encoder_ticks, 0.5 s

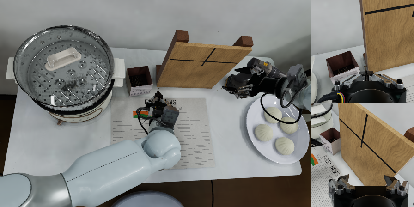R joints 9 30 -53 87 57 -30 -21, 624 -218 224, 51 45 -73, 75 -66 12, 87. L joints 3 -59 64 -93 -87 8 -55, 606 28 128, 79 -14 -60, -22 -97 -7, 5. Camera 304 196 864, 33 -20 -92, -7 -98 18
2149,2385,1440,3041,2694,1707,1804,87,2081,1371,2781,987,1056,2134,1422,5

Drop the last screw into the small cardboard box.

2266,2415,1371,2908,2589,1666,1616,88,2074,1335,2748,1028,1027,2124,1361,0
